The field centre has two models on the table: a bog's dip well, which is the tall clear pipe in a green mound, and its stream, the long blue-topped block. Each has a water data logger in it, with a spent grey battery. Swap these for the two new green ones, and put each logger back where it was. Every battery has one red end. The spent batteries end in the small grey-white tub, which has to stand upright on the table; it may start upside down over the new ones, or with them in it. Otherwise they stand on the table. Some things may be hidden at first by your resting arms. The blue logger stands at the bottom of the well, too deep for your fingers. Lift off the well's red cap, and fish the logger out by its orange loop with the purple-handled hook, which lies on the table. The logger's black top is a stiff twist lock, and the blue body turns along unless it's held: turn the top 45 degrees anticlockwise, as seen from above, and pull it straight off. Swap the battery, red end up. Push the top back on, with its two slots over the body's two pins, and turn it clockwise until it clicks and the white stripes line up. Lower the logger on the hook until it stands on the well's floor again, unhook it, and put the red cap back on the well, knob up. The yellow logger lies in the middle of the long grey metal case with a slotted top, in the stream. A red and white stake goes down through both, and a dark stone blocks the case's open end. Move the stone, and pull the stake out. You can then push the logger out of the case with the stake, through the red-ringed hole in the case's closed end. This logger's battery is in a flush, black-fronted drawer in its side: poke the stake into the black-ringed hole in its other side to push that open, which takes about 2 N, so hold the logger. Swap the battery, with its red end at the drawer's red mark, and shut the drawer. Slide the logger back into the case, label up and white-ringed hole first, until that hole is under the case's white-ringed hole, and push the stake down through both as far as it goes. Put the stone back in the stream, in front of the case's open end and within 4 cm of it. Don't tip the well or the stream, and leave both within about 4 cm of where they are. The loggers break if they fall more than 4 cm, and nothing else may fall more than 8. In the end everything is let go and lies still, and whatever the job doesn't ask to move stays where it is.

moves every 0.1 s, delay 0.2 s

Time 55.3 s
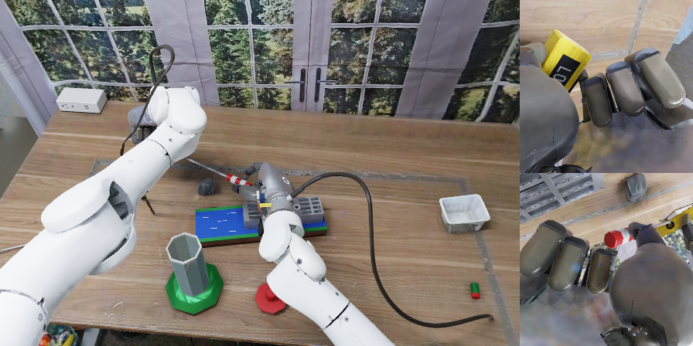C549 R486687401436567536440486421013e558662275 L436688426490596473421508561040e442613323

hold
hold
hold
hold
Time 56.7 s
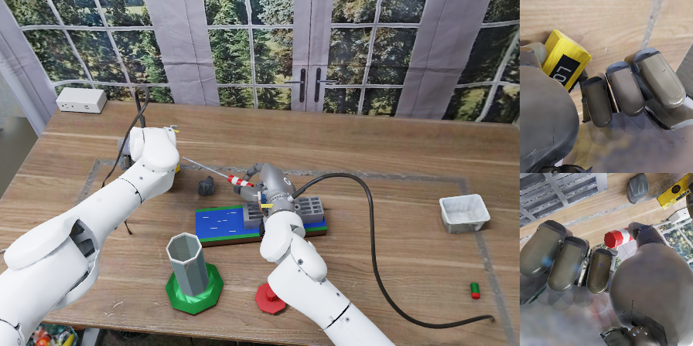C549 R487688401436568536440485421013e559662275 L425707421489597477427508567040e427627317

L502510499500500500519
L502504500500500500519
L501500501500500500517
hold
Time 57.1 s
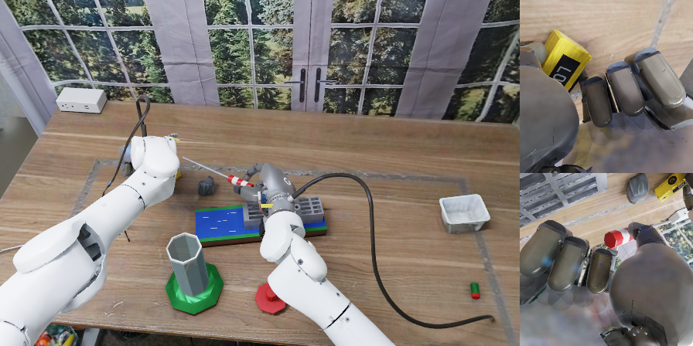C549 R487688401436568536440485421013e559662275 L425713421488597477427507568045e429628316

L502499501
L502500501
hold
hold
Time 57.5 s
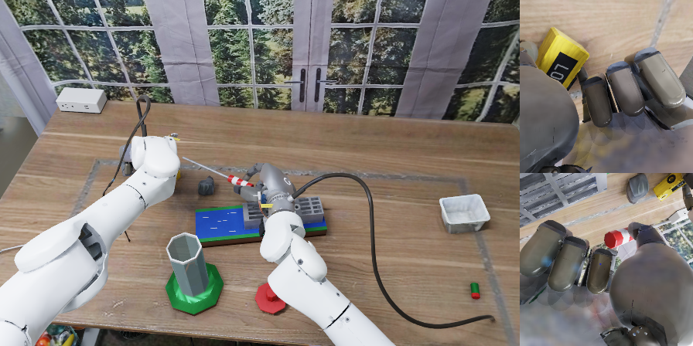C549 R487688401436568536440485421013e559662275 L425713421488597477427507568053e430628316

hold
hold
hold
L499499499506500496500
L499499498512500492500
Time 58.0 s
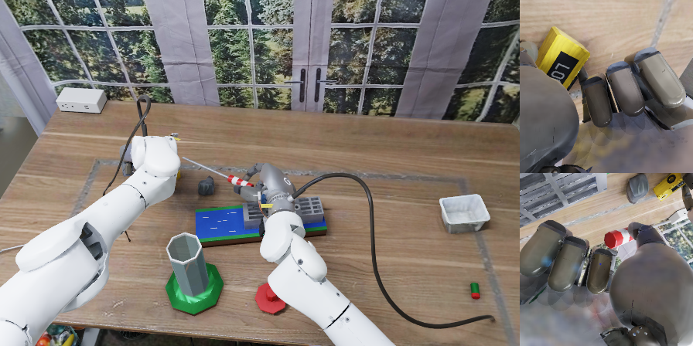C549 R487688401436568536440485421013e559662275 L425712421488597477427507568053e430628317

L496503494513500490500
L497506492512500491500
L497506493512500491500
L497507493512499491500
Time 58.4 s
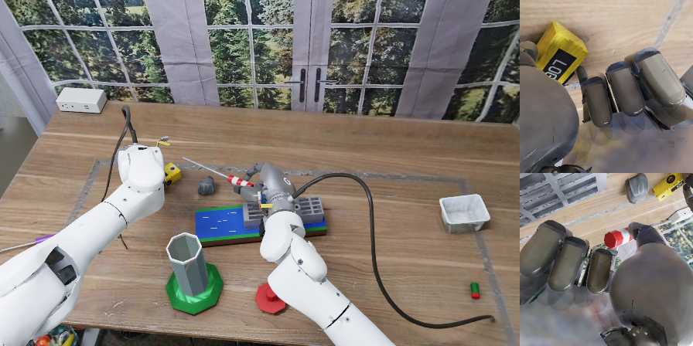C549 R487688401436568536440485421013e559662275 L425711422499600492428504569053e417636308

L495509492512499491500
L496509492512500491500
L496508493507500495460
L497506494501499499460
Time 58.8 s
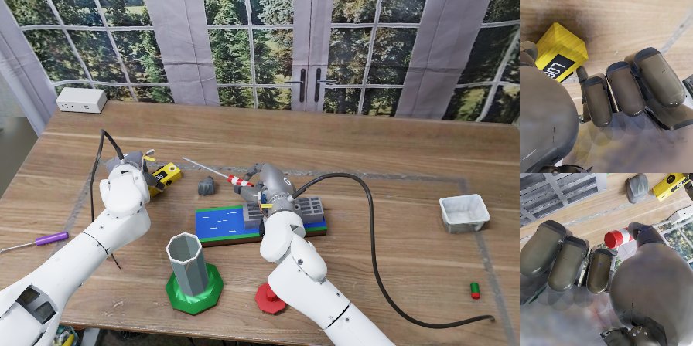C549 R487688401436568536440485421013e559662275 L425712421512599511428501569053e410644298

L500502498500499500462
L500502498500500500462
L500502498500500500462
L500502498
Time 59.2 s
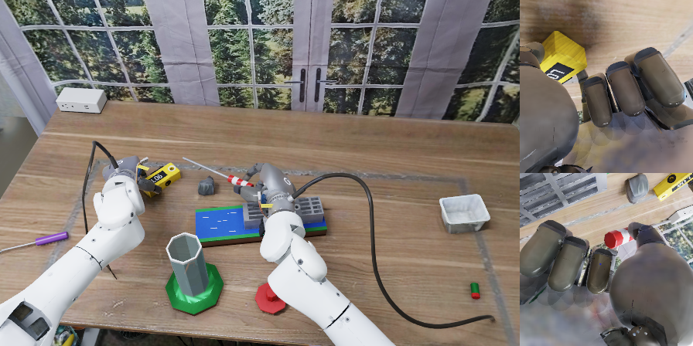C549 R487688401436568536440485421013e559662275 L424713420514598515427500569041e408647294

L500502499
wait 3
L501490500
L502479500499499499490
L511464505498493497490
L519453511498488496490
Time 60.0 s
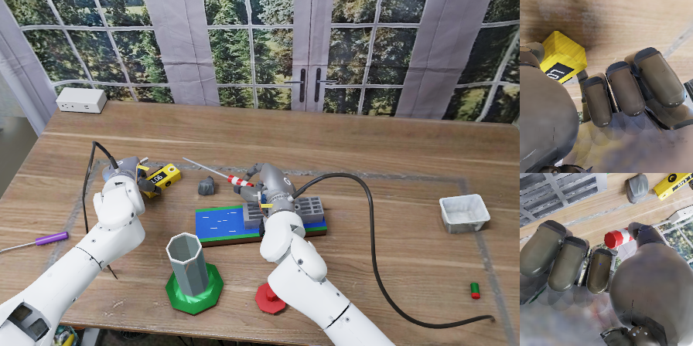C549 R487688401436568536440485421013e559662275 L424712419515598514427502568041e408647294

L528451515499487494490
L528456515499488494490
L521469508500492497490
L518477502501497499490
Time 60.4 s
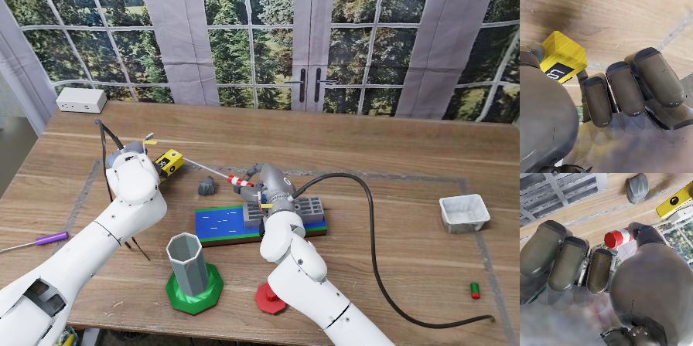C549 R487688401436568536440485421013e559662275 L430699420519598511417510555041e413642301

L511489499
L505493502
L501495503
L500495503
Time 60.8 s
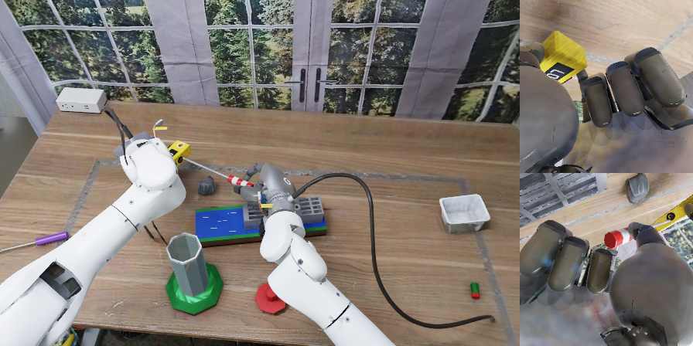C549 R487688401436568536440485421013e559662275 L436693420520597512414512550041e418639306

L500495502
L500495502
L500497502
L499498501
hold
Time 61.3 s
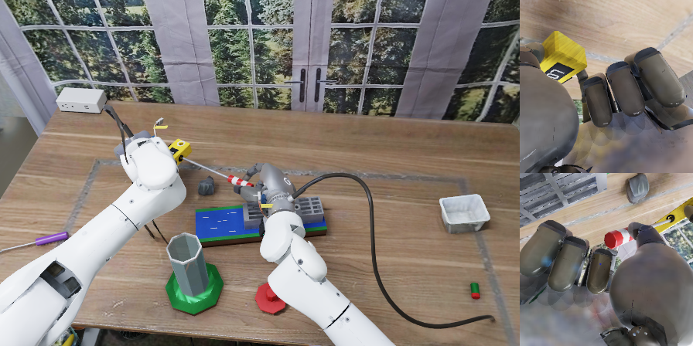C549 R487688401436568536440485421013e559662275 L436692421520597512415512551041e418639306

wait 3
R498501500
R496502501
R494502502
R493500503
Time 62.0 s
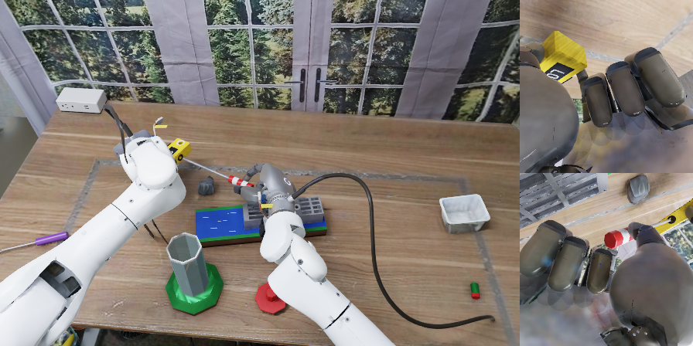C549 R487688401436568536440485422013e558662275 L436691421520597512415511551041e418639306

R493498504
R493497504
R492497503
R491497503
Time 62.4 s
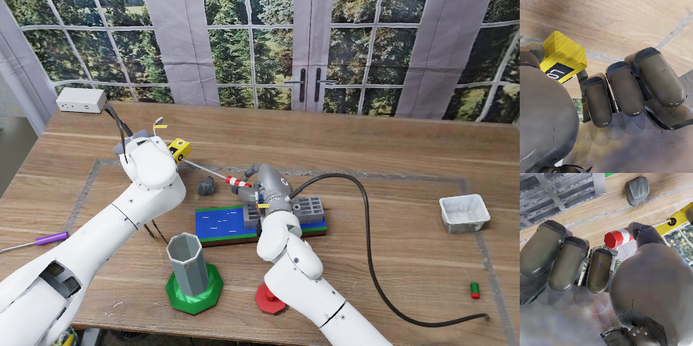C549 R485689402436568536440485422013e557661276 L436691421520597513414511551041e418639306

R493497503 L503502500
R495497501 L504502499
R495496500 L506502499
R496496500 L505502499
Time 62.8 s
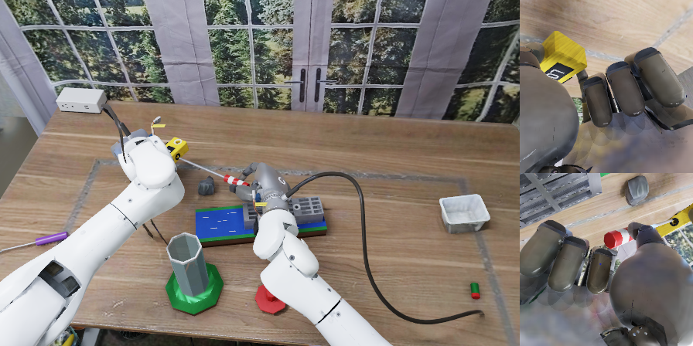C549 R484690403436568536439485422013e556661277 L434691421519597513414510550041e417639306

R496497500 L505501499
R495496500 L505501499
R495496500 L505501499
R495497500 L505501499
R495497500 L505501499
R495496500 L504502499
R495496500 L504502499
R495496500 L505501499
R495496500 L505501499
R495496500 L504502499
R498496498 L504502499
R501496496 L505501499
R503496495 L504501499
R504497494
R502498496
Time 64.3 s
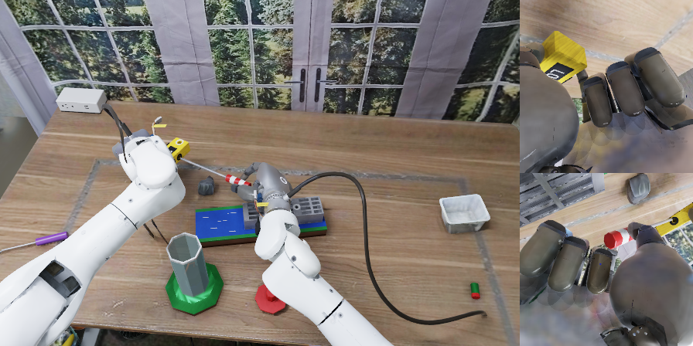C549 R486689402437568537439486422012e556661277 L436691421520597513414511550041e418639306

R500500498 L497500501
L496499501
L496499501
L497499501
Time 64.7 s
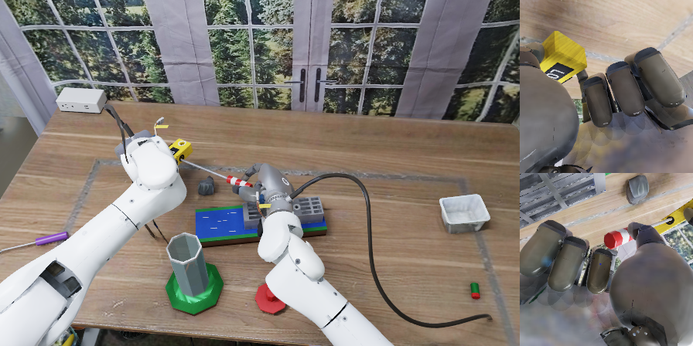C549 R486688401436568536440486421012e558662276 L437692421521597512415512551041e418639306

L497500501
L497499501
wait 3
L499500499
L499500498
L499501497
L499502496
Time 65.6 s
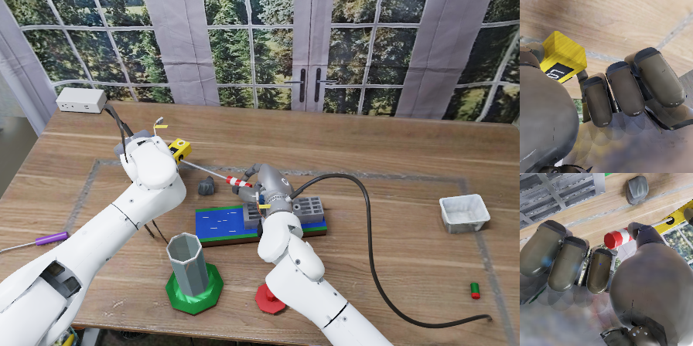C549 R486688401436568536440485421012e558662276 L436691421520597513415511551041e418639306

L499502496
L499501498e503505497
Le504504498
L502504498
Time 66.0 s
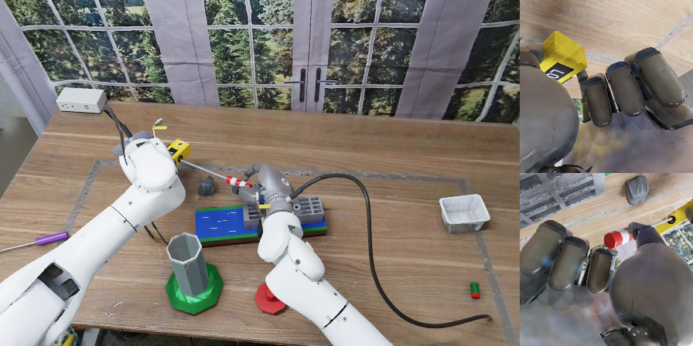C549 R486688401436568536440485421012e558662276 L436691420520597513414511551041e417640305

L502504498
hold
hold
hold
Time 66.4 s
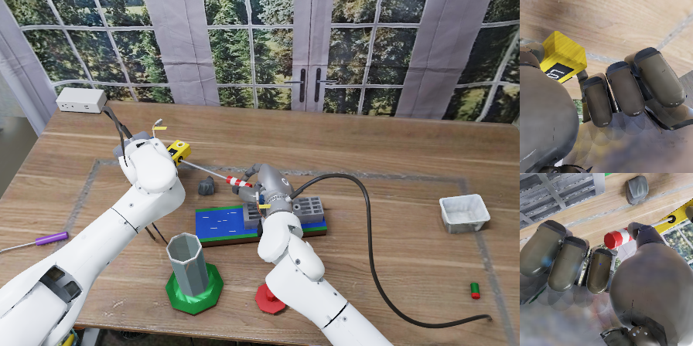C549 R486688401436568536440485421012e558662276 L436692420520597513415511551041e418641305

hold
hold
hold
hold
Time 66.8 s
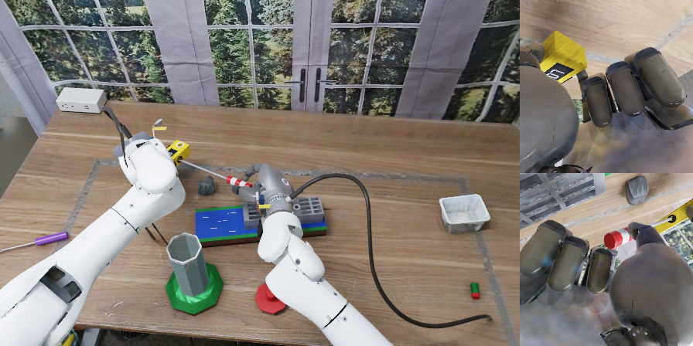C549 R486688401436568536440485421012e558662276 L436692420520597513414511551041e418641305

L500501499
hold
L502501498
L504499498
L505499497e507506497
L506500497e509508496
L507503496
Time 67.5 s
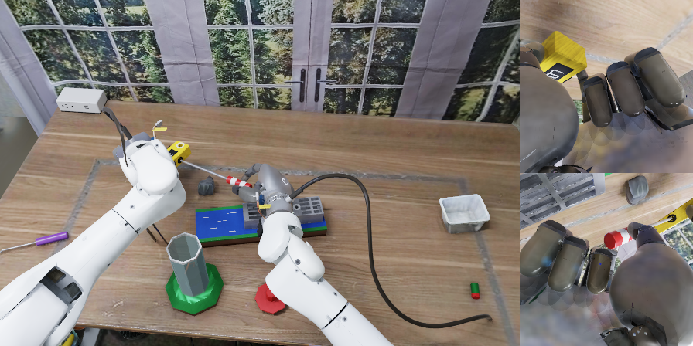C549 R486688401436568536440485421012e558662276 L436691420520597513414511551041e418641304

L506503496
L503500498
L502500499
hold
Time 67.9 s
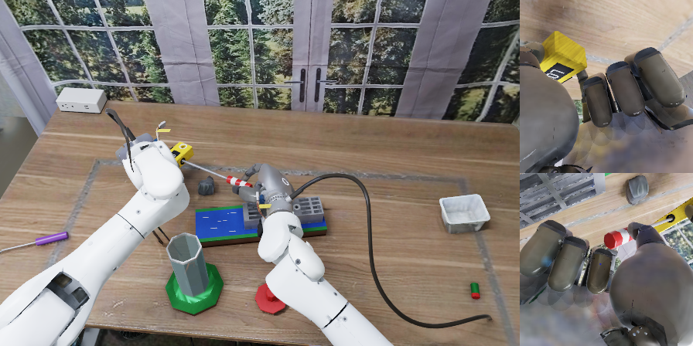C549 R486688401436568536440485422012e558662276 L438692418520597513414511551041e420643303

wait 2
R496500503
R491501505
R488500507
R487500508
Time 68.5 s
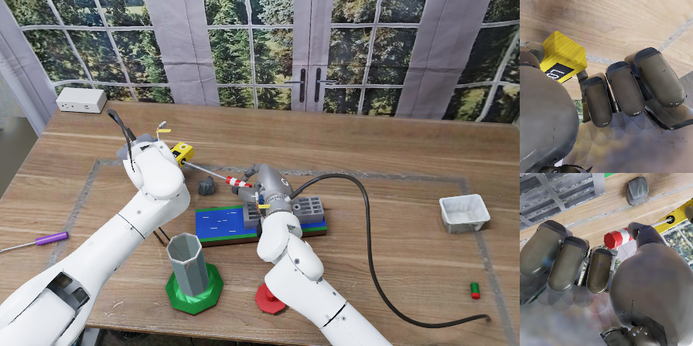C549 R486689401436568536440485422012e557662276 L438692418520597513414511551041e420643303

R487499508
R487499508
R492498505
R497498502
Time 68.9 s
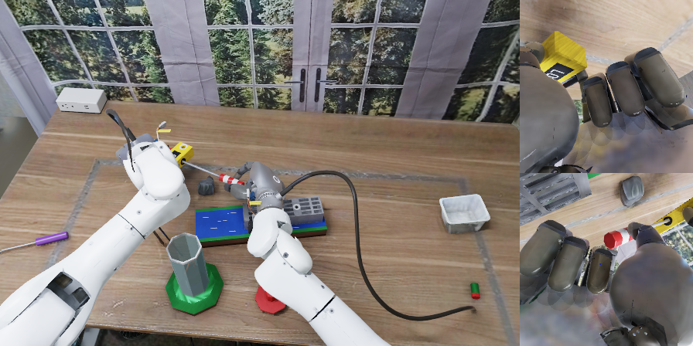C549 R481690404436568536440485422012e553661279 L438692418520597513414511550041e420643303

R499498501
R499498501
R499498501
R499498501
R499498501
R499498501
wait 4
R510498494
R520497488
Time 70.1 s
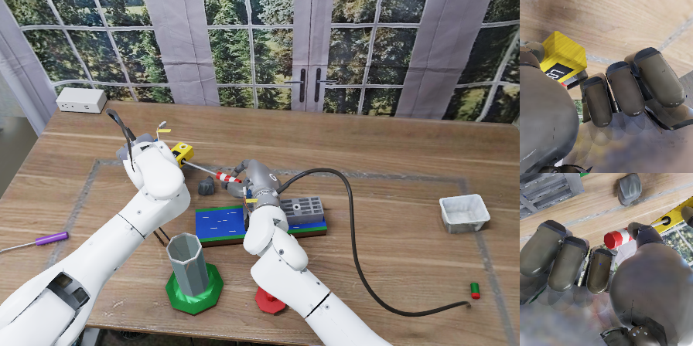C549 R479690405436568536440485422012e552660279 L438692418520597513414511550041e420643303

R531500483
R534501481
R535492482499500499490 L493501495500509503490e487511484
R534483483 L488502489501519505490e469514471
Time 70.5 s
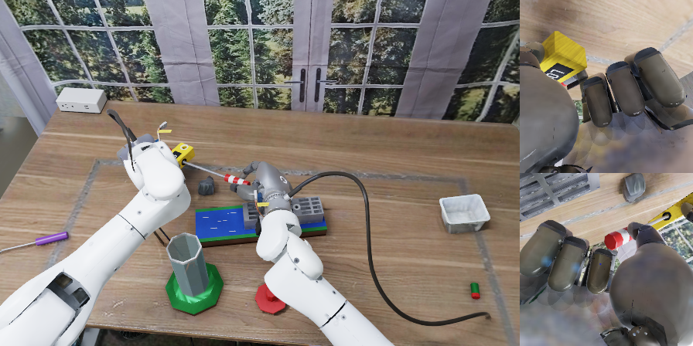C549 R485687402436567537440486421012e557661276 L439692418520597512415511551041e420643303

R546475493501495491490 L478508481501525506490
R557475500503488483490 L474509479501528507490
R568471509506486477490 L472506480501529508490
R569468511507485476490 L472504480502529509490
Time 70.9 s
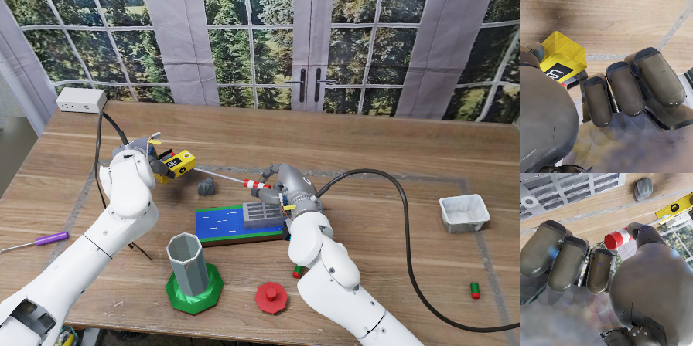C549 R500681394438572531446489417012e574658272 L436693414517598508433506574041e407646293

R566468510506483475490 L471504481502530509490
R567467509506483474490 L472505481502530508490
R564466508507483474490 L470505482501529509490
R561468507506483474490 L470504482501529509490
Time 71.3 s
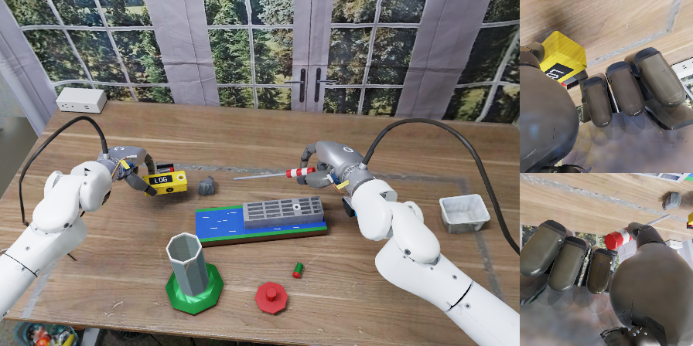C549 R521672396455586524465508407012e597641274 L430695407511599505467499594041e390641282

R556470505506483474490 L471503484502529508490
R553471504507483474490 L472503485502529508490
R548474500506482474490 L472503485501529508490
R544476498506483474490 L474501486501529508490
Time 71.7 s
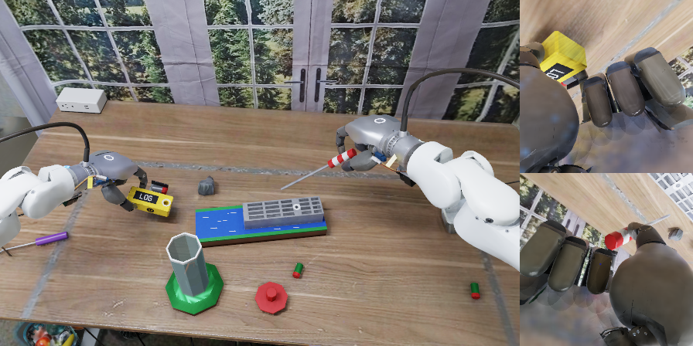C549 R545659396486596523502524403012e611618273 L420698398500600505517495598041e381629282

R540479494506483474490 L476499489502528507490
R537483491505482474490e503484499 L480497489502528506490
R535487488505482475490e503488497 L486500494501520504490
R533487486506483476490 L492503499500513502490
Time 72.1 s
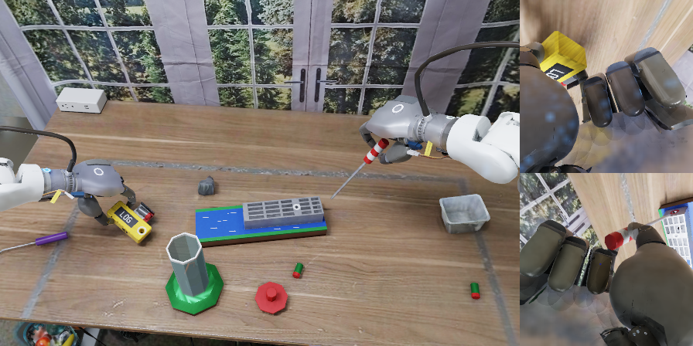C549 R560651393515594531538523410012e615606272 L411702390491599509558498581041e384621295

R527488487506485479490 L497509501500507501490
R522491489505488483490 L498512501
R511494494503494491490e500503498 L498514502
R505496499501499497490e498511501 L498517500
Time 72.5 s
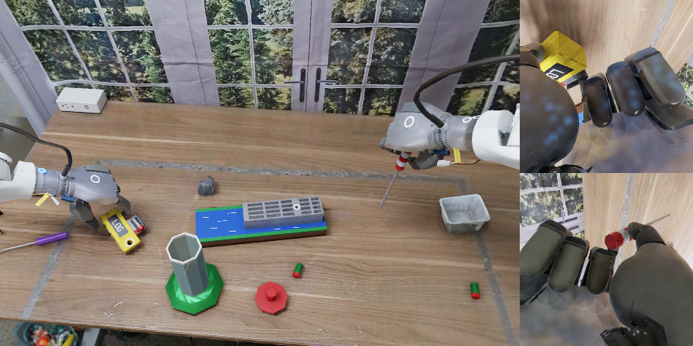C549 R572649387535583542564511424012e616601270 L408705388490599511572500570041e391616305

R500498501 L499519499
R502499501 L499519498
R502499501 L499512499500500501522
R502500501e499507501 L499505499500500501522
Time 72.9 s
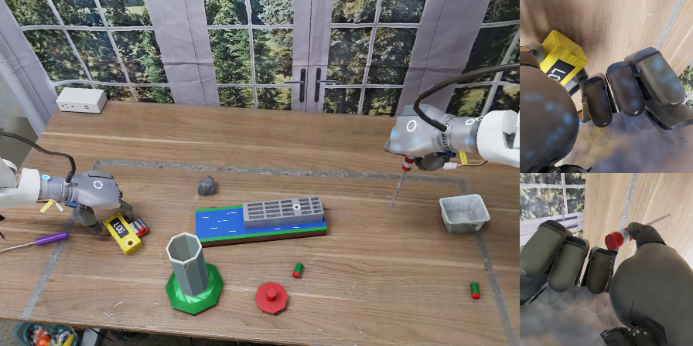C549 R573647386538581545567509427012e616602270 L408711389490599511572499570041e395617308

R502499501e499507502 L498501499500500500519
L497500500
L497500501
hold
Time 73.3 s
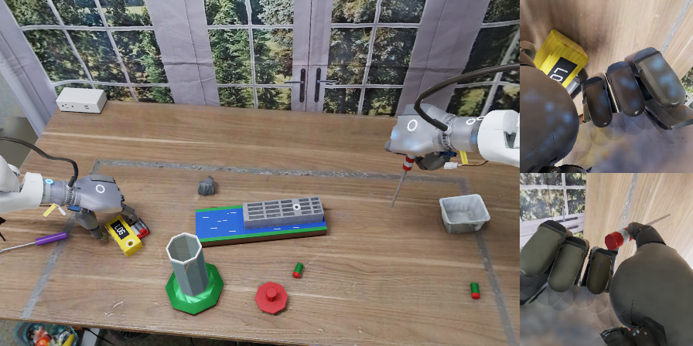C549 R573647386538581545567509426012e616603270 L408713388490599511572499569058e397618309

hold
hold
hold
hold
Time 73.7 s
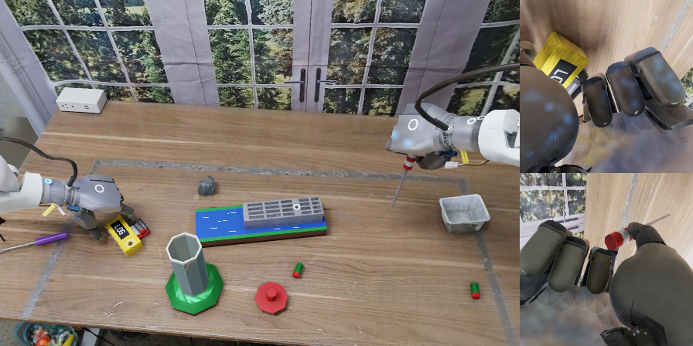C549 R574647386538581545567509426012e616603270 L407713388490599511572499570058e397617309

hold
hold
L501488499
L502476498
L502471497500496499500
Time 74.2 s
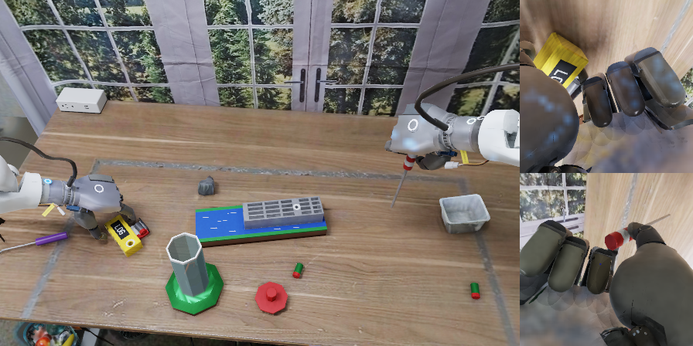C549 R574647386538581545567509426012e615604270 L407712388490599511572500570058e396617308

L503473497500492498500
L505486495500482494500
L506498494500474492500
L504508488499471492496
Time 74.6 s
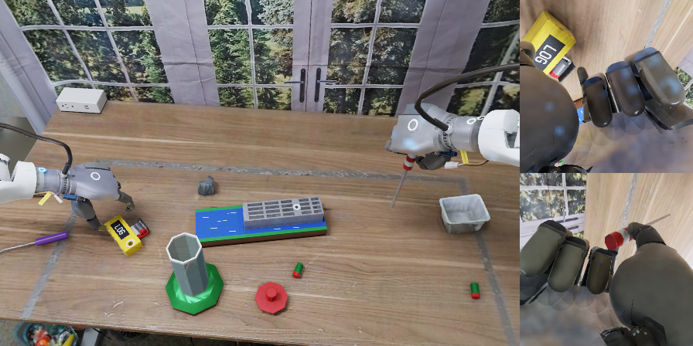C549 R574647386538581545567509426012e615604270 L410701389492599511564497577058e386618298

L505512484497471492500e476509441
L508511485497472492500e482502450
L509511486498472493500
L512508487498472492500
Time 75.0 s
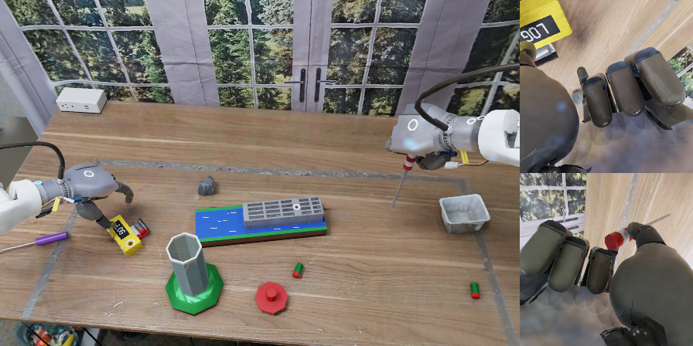C549 R574647386538581545567509426012e615604270 L412700389502600509525490596056e376624277

L513507488498472491500
L513505490499472491494
L515504491499471490494
L517503492499472490500
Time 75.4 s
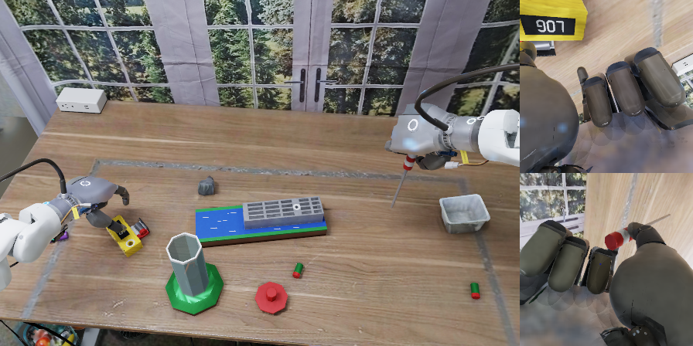C549 R574647386538581545567509426012e615604270 L414701388509599511482491598054e373627265

L517502494499472490500
L515501496500476491500
L515501497500481492500
L510499499500490495500
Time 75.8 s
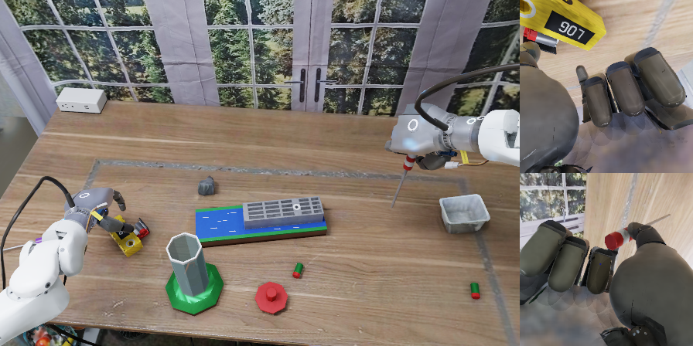C549 R574647386538581545567509426012e615604270 L417703385516598515443496582050e379638261

L507499500500498498500
L502499500
hold
hold
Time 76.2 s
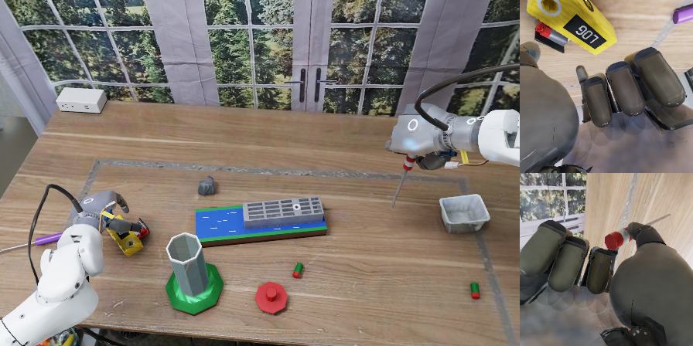C549 R574647386538581545567509426012e615604270 L420703385519597517433500574050e384645263

L503511501
L505522503
L506529503
L506528504
L504516503500500499460
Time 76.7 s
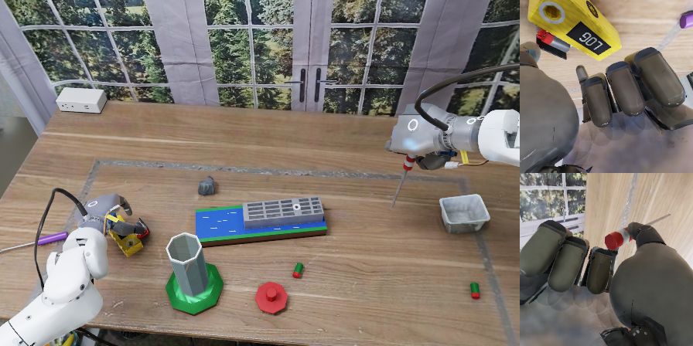C549 R574647386538581545567509426012e615604270 L422708386519597517433500574050e386647263

L502506501500500499460
L500500500500500500473
L499500500500500500473
L499500500500500500473
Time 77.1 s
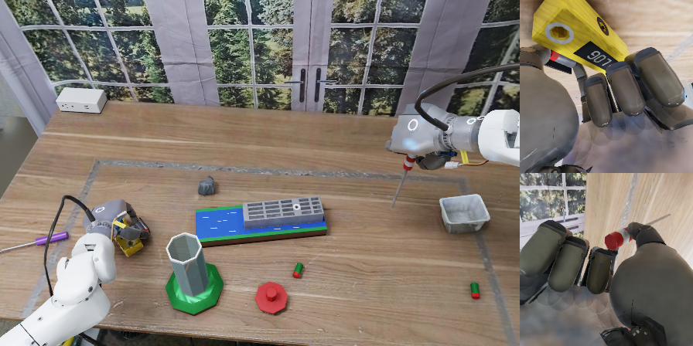C549 R574647386538581545567509426012e615604270 L423713387519597517433500574031e389649263

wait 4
L501488500
L501476500
L513468502500504501490
L524468503501507502490
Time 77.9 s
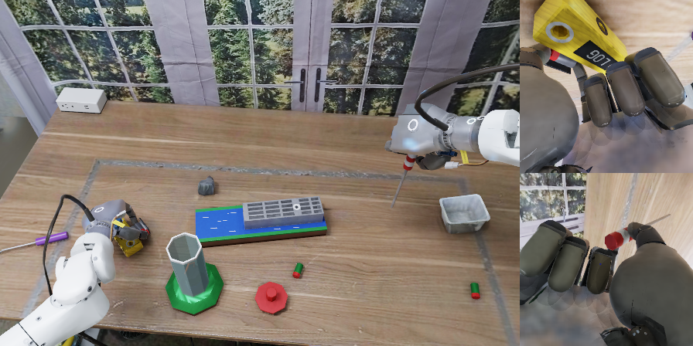C549 R574647386538581545567509426012e615604270 L423711386520597516433501574031e388648264

L542467503501511502490
L553465501500514503490
L559461502500516503490
L560460503500516503490
